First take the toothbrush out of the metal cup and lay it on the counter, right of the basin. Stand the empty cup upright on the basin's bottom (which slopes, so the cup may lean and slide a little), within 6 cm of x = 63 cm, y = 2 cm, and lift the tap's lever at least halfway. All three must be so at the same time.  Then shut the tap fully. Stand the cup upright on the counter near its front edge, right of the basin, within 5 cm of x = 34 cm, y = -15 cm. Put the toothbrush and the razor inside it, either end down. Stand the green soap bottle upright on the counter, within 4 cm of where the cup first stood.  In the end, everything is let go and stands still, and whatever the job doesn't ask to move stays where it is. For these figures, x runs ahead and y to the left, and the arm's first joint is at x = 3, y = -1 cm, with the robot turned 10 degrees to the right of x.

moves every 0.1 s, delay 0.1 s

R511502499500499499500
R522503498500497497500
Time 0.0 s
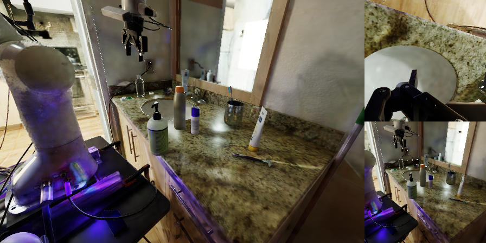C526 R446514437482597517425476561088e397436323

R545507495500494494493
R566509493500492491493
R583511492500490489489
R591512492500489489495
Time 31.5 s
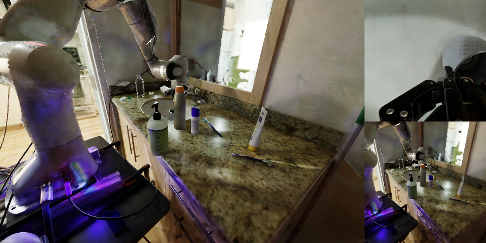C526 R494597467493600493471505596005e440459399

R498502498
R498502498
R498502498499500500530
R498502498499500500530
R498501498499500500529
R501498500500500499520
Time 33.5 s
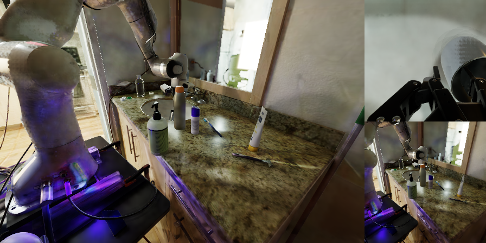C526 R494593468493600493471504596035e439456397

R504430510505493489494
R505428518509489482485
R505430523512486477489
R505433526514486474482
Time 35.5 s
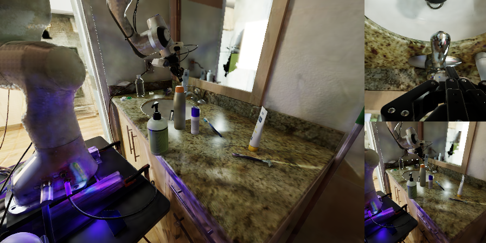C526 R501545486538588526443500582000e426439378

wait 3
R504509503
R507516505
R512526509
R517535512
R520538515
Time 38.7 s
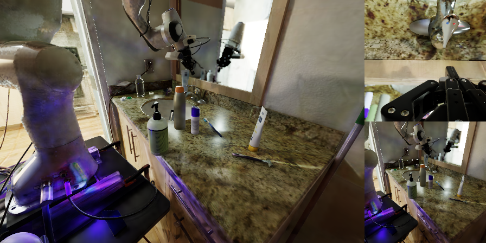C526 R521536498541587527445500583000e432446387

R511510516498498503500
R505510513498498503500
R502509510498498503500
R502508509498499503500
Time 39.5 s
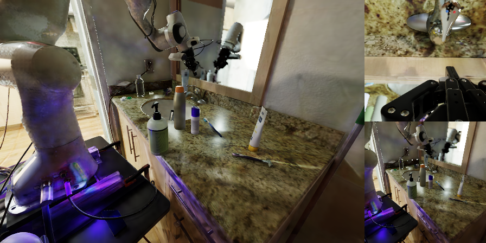C526 R525538502539588526444500583000e435450392

hold
hold
R498499499
R498499498
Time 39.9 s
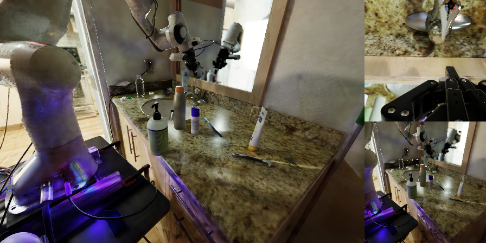C526 R526538503539589526444500583000e436451393

R499500498
R499500498
R499500498
R499500498
R499500498
R499500498
R492504493
R485509488
R473515480
R463518475
R457519471
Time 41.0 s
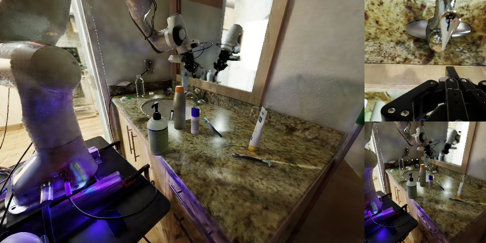C526 R522542501537589525443501582000e435450392

R455520467
R456519465502501498500
R457518464502501498500
R466516470502501498500
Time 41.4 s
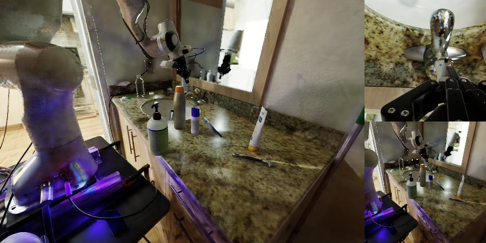C526 R510550494537590524443501582000e431446388

R474515477503501498500
R489513489503500499500
R501513498503500499500
R510512505503501498500
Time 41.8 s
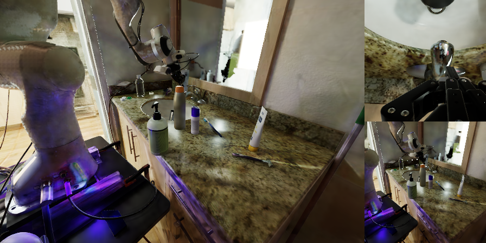C526 R503556488537590524443501582000e428443385

R516512510503501498500
R518513513502501498500
R519511515
R515507515
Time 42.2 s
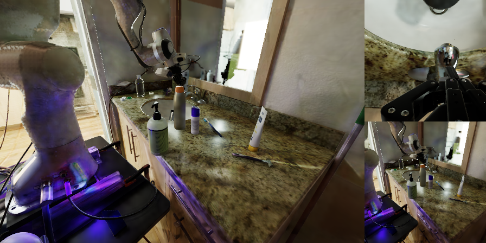C526 R506559488538589524444502583000e429445387

R510504514503500499500
R507502512503499499500
R505500511503499499500
R504500510
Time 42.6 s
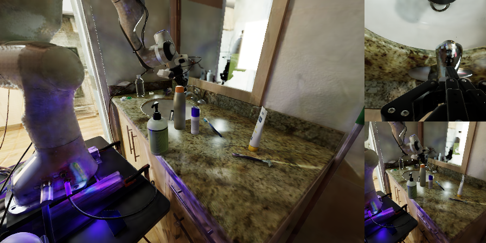C526 R508561489538589524444502583000e430446389

R504500509
R503501507
R503501505
R502501503
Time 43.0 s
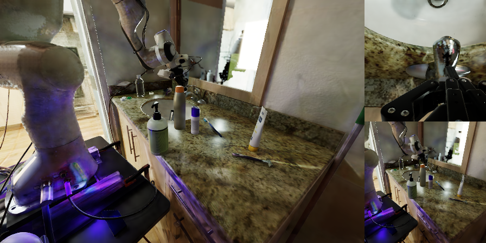C526 R509561491539589526444500583000e431447390

hold
hold
hold
hold
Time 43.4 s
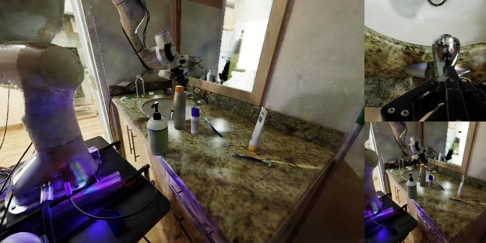C526 R509561492539588526444500583000e431448391

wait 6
R502496501
R505492503
R508488505
R509484505
R510483505
R513478507
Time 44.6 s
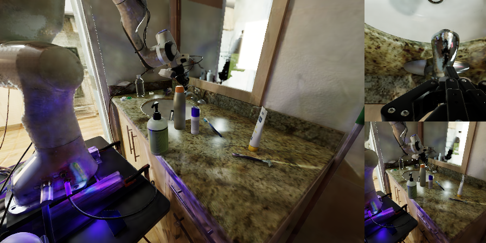C526 R510559493538589527443500582000e432448391

R516475509
R517474510
R518474510
R518476510
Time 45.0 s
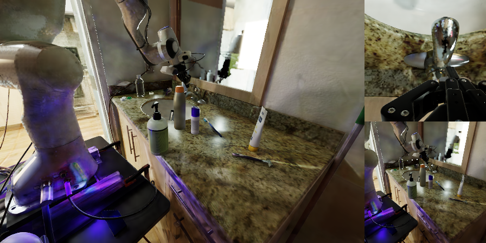C526 R513555495538589527443500582000e432448390

R517479510
R516482510
R513487508
R510491507
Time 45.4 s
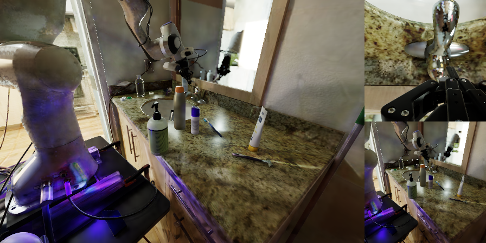C526 R516550496538588527443499582000e433448390

R504487502
R499482499
R493476495
R487470490
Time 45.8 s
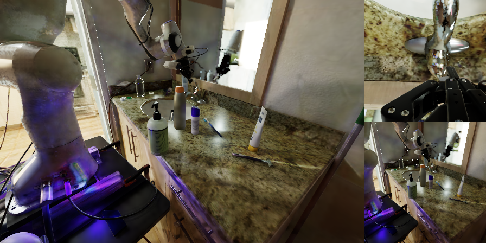C526 R517548497538588527443500582000e433448390

R488469490
R491471491
R502480496
R510491501
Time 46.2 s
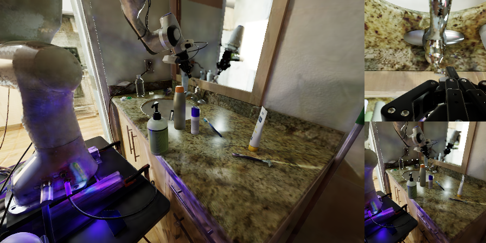C526 R516540498539588528443498582000e432445387

R519497507
R525501513
R524504515
R521506515
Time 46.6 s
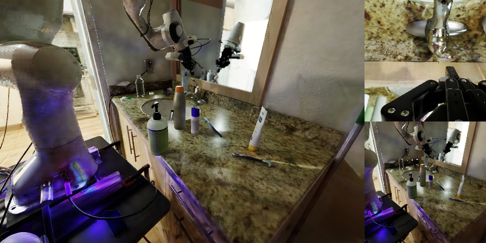C526 R521537499539588528443499582000e433446388

R513507511
R506506507
R502505503
R499504501
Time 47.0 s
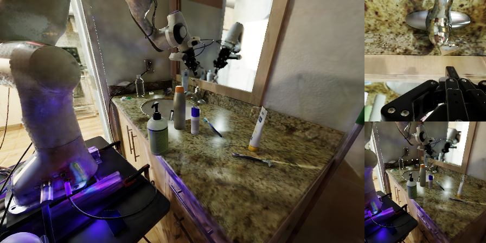C526 R526538502539588528443499582000e436450391

R499503500
R499502499
hold
hold
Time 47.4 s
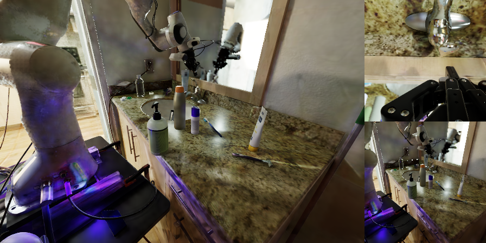C526 R525538503539588526443500583000e436450392

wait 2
R497506497
R494512495
R490518492
R486521490
R483520489
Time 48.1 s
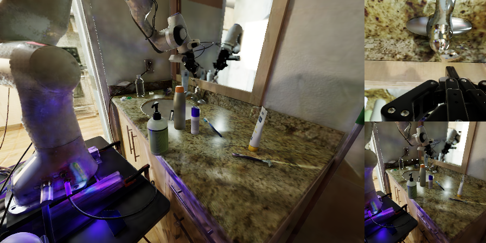C526 R524542502538589525443501582000e436451392

R480518488
R478519485
R475522482
R476523480
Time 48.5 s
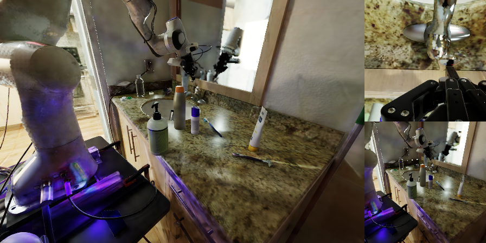C526 R522546501538589527443500582000e436450392

R478522480
R481519482
R484517483
R487512485
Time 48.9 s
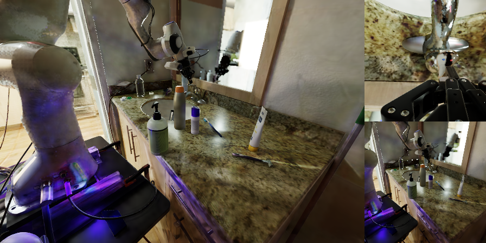C526 R518551499537589527443500582000e435450392

R490509487
R492506488
R492506488
R492506488
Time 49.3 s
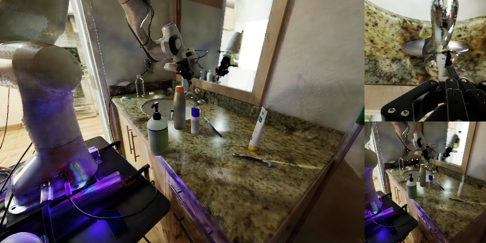C526 R517552498538589527443500582000e434449392

R492506488
R492506489
R493506490
R495506492
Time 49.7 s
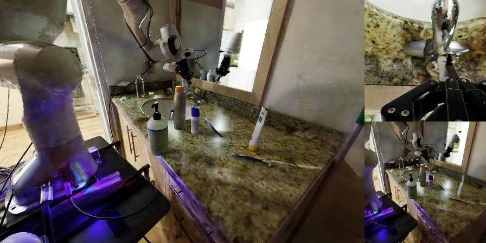C526 R516552497539588527443500582000e433448391

R497506495
R498506496
R498506497
R499506498
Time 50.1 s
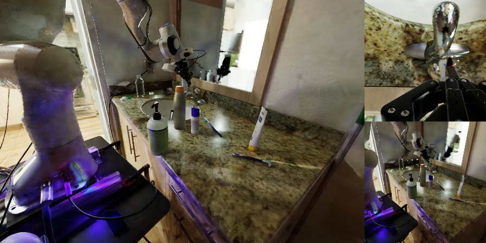C526 R515552496539588527443500582000e433448390

R499506498
R499506498
R499506498
R499506499
R499506499
R499506499
R499506499
R499506499
R492500494
R486494489
R477498479496503505514
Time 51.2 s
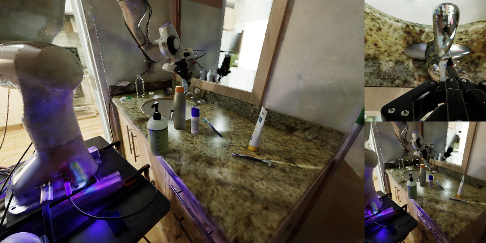C526 R514552495539588527444500583000e432447390

R471502471494505509507
R467518460490509515518
R465529456488513521509
R468539458487515525523
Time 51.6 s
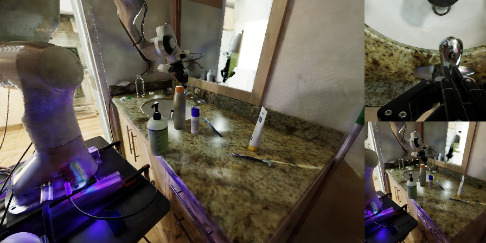C526 R506557485532593517449502586015e430444386

R472543462487516527513
R483541473489514525517
R492540483490512522509
R500530496494508517507
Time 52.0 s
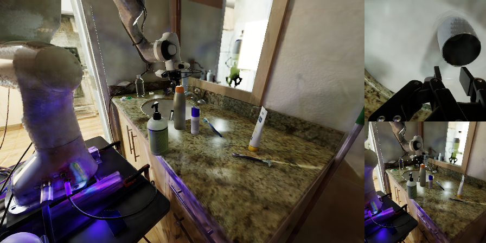C526 R496572468509600497465506593035e432445387

R504522507496506514500
R506509516500502509500
R507500521502500506500
R507494523503499504500
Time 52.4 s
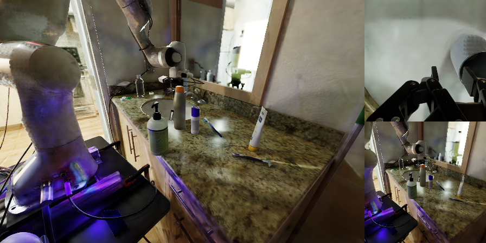C526 R494581463498599489472510595039e436449391

R506491523504498504500
R506491522504498504500
R506492521504499504500
R508493518503499502500
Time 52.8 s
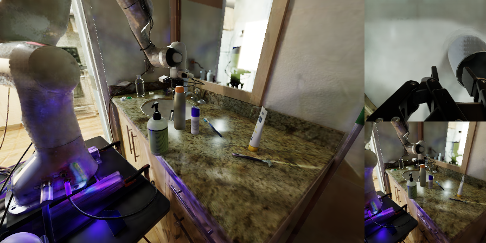C526 R494581464496599489472509595039e437450392

R508494515503499501500
R505495511
R502497507
R500498503
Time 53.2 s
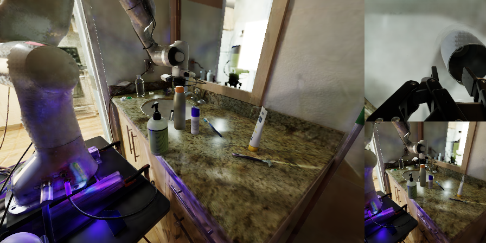C526 R496580468494599492471506595039e438452393

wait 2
R499500498
R500500498
R500500498
R500500498
R499500498
R499500498
R499500498
R500510499
R500520500
R501533502
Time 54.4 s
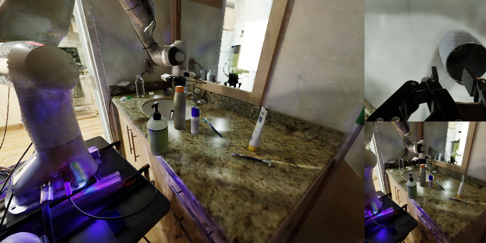C526 R496580468494599492470506595039e439452393

R502543505
R502543506
R502538506
R502530507
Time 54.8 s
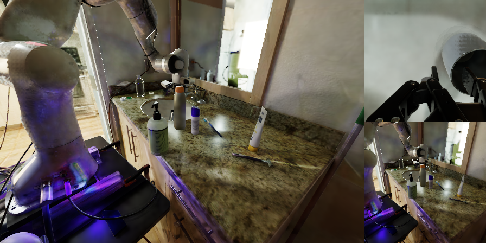C526 R495591467493599490471507595039e440456397

R503524507
R503515508
R504508508
R504503508502499499461
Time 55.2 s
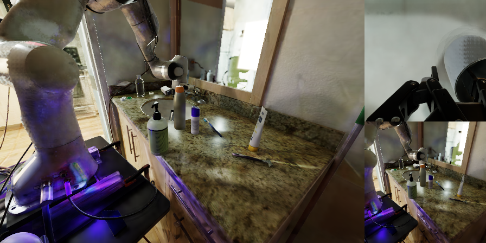C526 R495598467494599490471508595039e441460400

R504501509502499499461
R503501507502499500464
R502502505501500500474
R501502502501500500483
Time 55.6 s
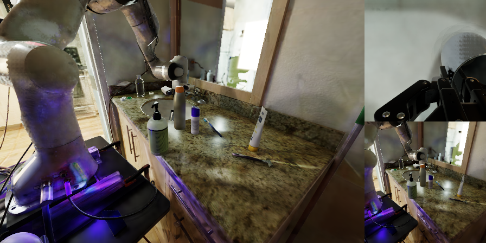C526 R496598469494599492471506595012e442460400

R501502501500500500493
R500501500500500500495
R499501500500500500495
R499501499500500500495
